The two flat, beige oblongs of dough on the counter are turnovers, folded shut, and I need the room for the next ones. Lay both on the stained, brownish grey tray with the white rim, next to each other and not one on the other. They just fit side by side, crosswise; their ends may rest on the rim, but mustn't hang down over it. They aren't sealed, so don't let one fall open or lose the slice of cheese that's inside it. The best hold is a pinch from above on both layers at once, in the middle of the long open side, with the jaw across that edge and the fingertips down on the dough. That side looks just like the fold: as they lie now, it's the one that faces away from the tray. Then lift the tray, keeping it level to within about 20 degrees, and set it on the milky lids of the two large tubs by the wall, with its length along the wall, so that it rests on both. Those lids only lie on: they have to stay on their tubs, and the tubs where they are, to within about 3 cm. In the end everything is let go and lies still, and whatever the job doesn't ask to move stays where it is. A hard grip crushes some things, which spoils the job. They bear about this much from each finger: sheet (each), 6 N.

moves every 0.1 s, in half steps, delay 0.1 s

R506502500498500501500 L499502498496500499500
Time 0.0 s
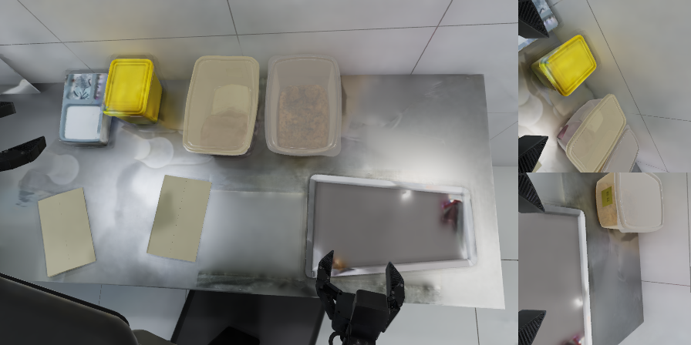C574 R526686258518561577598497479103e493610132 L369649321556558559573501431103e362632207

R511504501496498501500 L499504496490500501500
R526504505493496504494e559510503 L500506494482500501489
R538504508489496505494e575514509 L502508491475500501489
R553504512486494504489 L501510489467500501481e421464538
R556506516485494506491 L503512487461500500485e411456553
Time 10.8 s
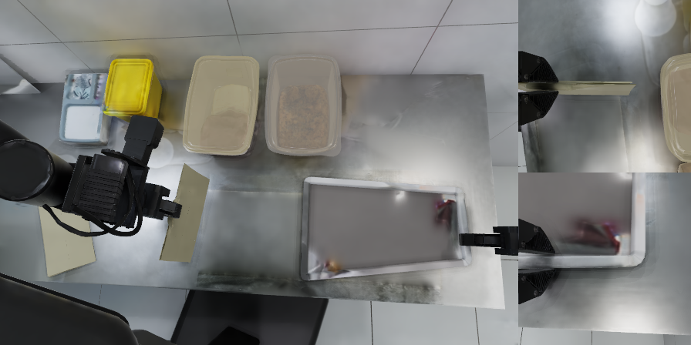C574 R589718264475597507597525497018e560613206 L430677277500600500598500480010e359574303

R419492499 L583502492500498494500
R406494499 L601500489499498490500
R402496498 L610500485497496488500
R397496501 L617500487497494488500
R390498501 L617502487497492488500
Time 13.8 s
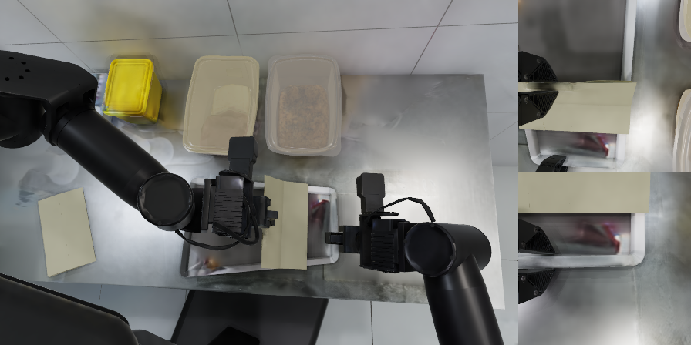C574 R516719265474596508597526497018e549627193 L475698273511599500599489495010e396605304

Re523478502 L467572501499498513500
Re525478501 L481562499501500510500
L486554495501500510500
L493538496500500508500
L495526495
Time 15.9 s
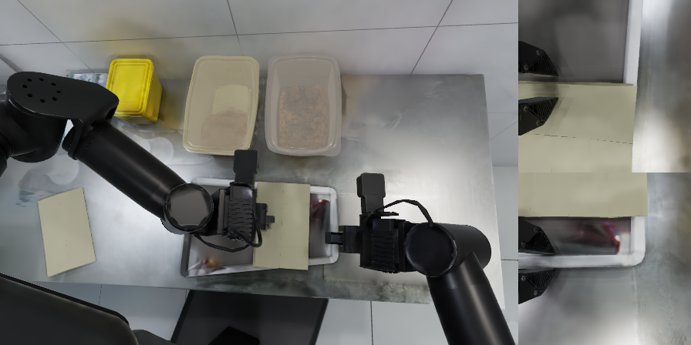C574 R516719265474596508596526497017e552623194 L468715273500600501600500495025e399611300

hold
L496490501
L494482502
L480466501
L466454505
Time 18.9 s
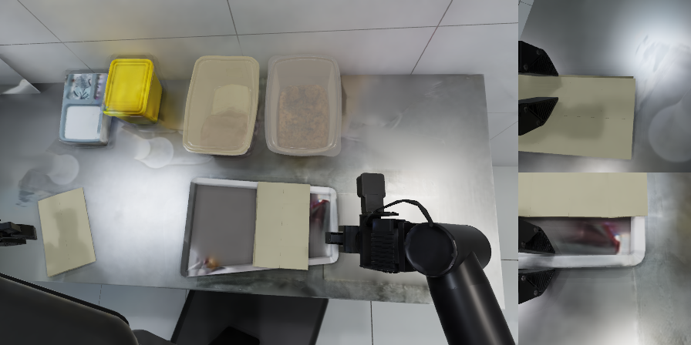C574 R516719265474596508596526497017e552623194 L326703267500600500595500532025e319565227

L492500502
hold
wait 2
L498514501
L496528501
L492552500
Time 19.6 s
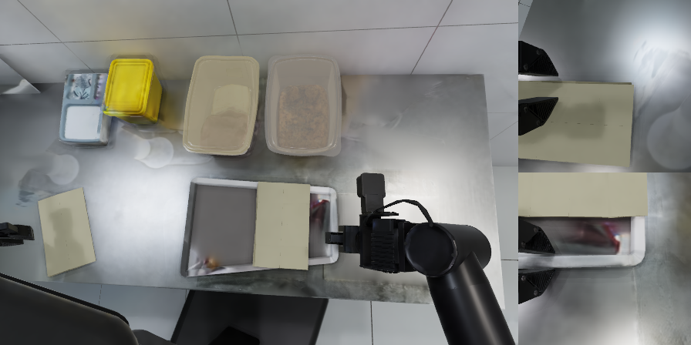C574 R516719265474596508596526497017e552623194 L324705266500600500595500532025e319566228

L490566503502502499500
L492560500
L496548501
L499532504
L501522504
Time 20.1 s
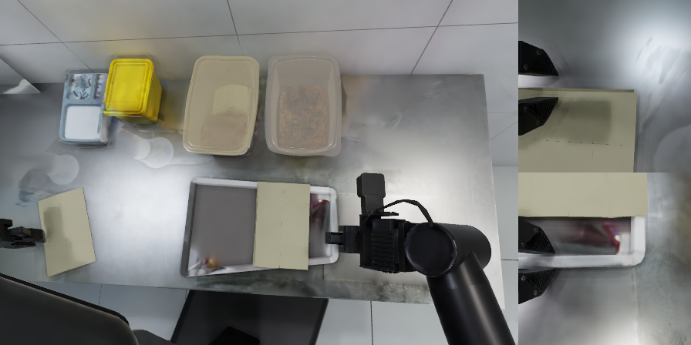C574 R516719265474596508596526497017e552623194 L322718266500600500595500531025e318573236

L501514504
L501512504
L500500500
L500500500
L499496498
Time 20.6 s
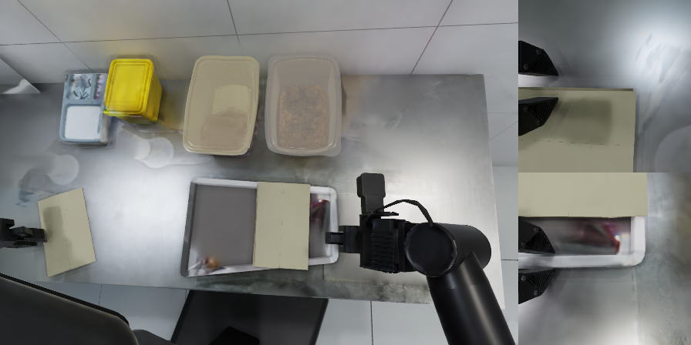C574 R516719265474596508596526497017e552623194 L322719266500600500595500531025e318573237

L498492501
L499496502
hold
hold
hold
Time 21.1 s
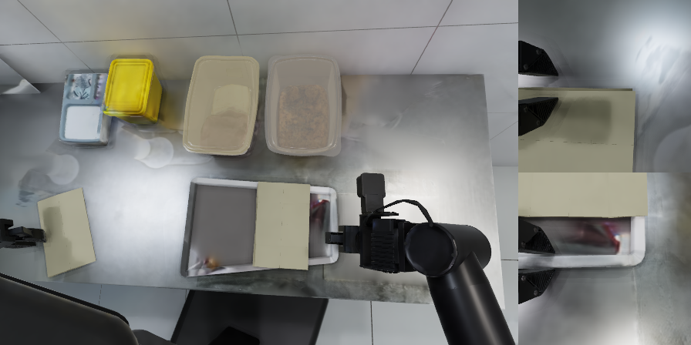C574 R516719265474596508596526497017e552623194 L322718266500600501595500531025e318573236

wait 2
L505498505
L511498509
L511500509
L506504507
L503504503
L501504504
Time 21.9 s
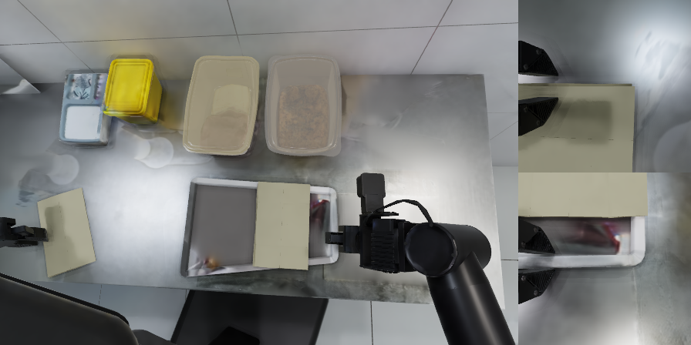C574 R516719265474596508596526497017e552623194 L323718266500600500595500531025e318573237

L499502504500500500483
L501502504500500500483
L501500504500500500487
hold
hold
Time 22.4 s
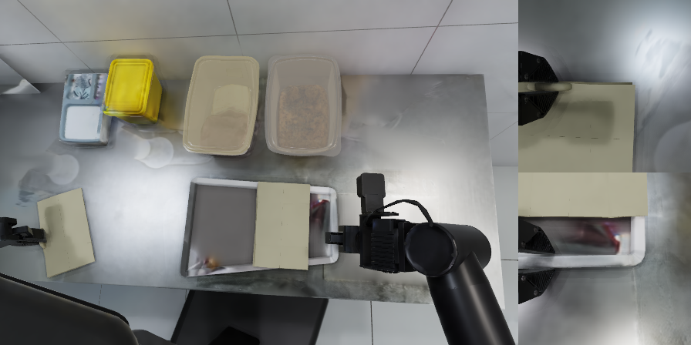C574 R516719265474596508596526497017e552623194 L323719267500600500595500530010e318574237

hold
hold
L499492502
L501484502
L502464499
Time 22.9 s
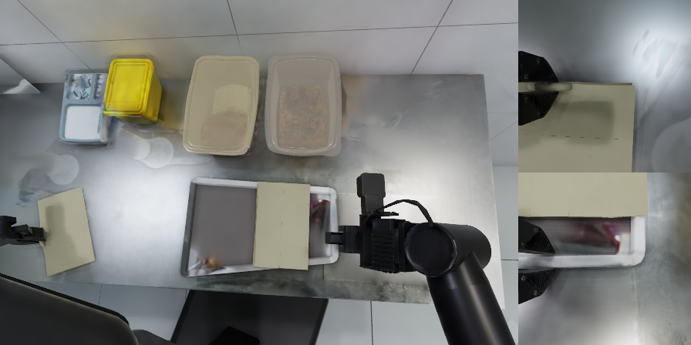C574 R516719265474596508596526497017e552623194 L323718268500600500595500530010e318573237

L505448496
L512436499
L517428502
L528426505
L536426509
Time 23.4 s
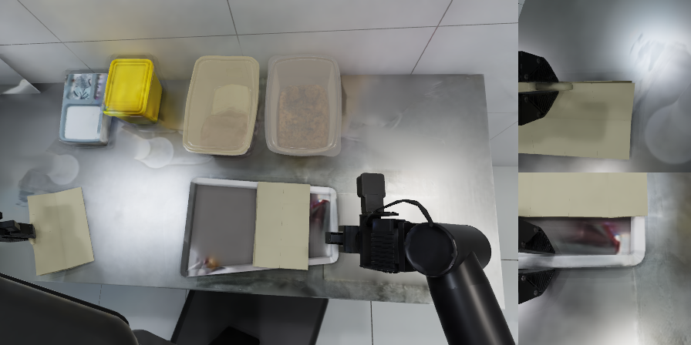C574 R516719265474596508596526497017e552623194 L327702269499600500595501530010e319565227

L549432512
L554436514e508482467
L559442517e505490474
L562446522
L555450520
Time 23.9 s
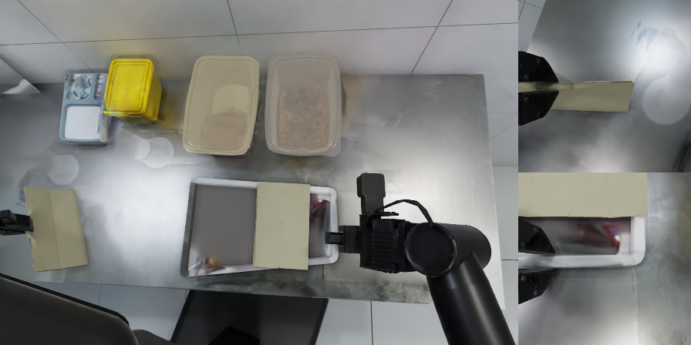C574 R516719265474596508596526497017e552623194 L339687272499600499595501531010e320560221

L545450515
L527460507
L515470502
L504484499
L501494498
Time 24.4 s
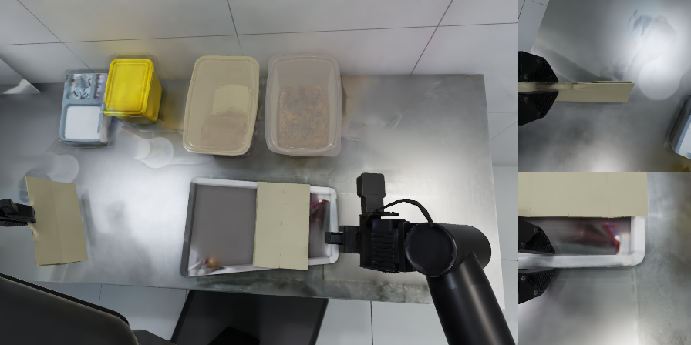C574 R516719265474596508596526497017e552623194 L347678275500600500595500531010e321558219

hold
hold
hold
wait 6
L510500499
L519500501
